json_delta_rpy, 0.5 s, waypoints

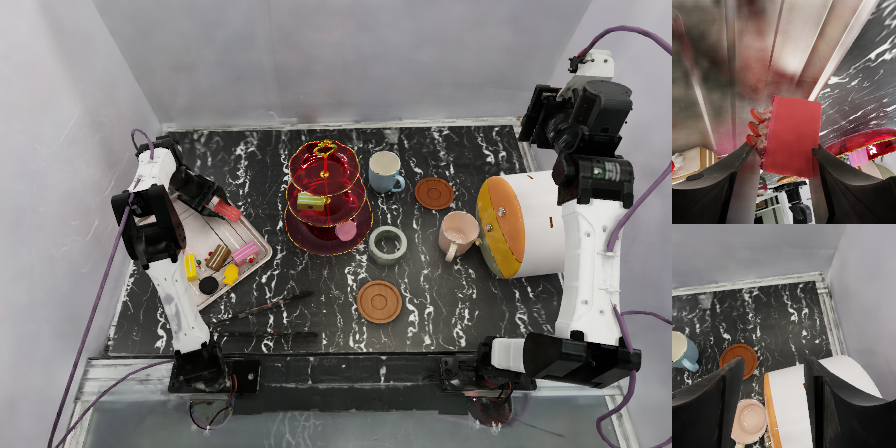R 379 -361 408, 94 -13 -32, -14 -99 0, 48. L 428 334 43, 9 -34 -94, 80 -54 27, 31. Camera -161 9 965, 50 2 -86, -1 -100 -3

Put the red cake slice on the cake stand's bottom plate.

{"right": {"rotation": {"roll": 0.0, "pitch": 0.1, "yaw": 0.1}}, "left": {"position": {"x": -51.1, "y": -172.2, "z": 58.3}, "rotation": {"roll": -4.4, "pitch": 23.7, "yaw": 30.5}, "grip": 0.00}}
